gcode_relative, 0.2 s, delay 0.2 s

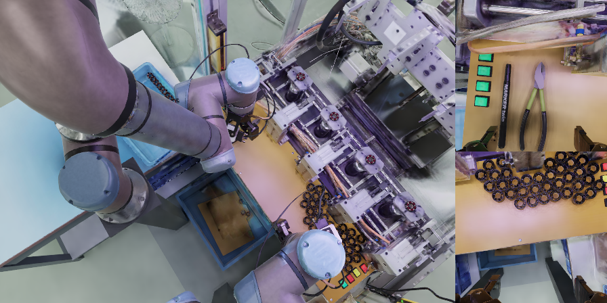R 289 -119 354, -1 0 -100, -17 -99 0, 88. L 399 255 288, 0 0 -100, 7 -100 0, 88. Camera 175 -14 1178, 16 23 -96, 83 -56 0

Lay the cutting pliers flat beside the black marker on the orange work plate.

M2
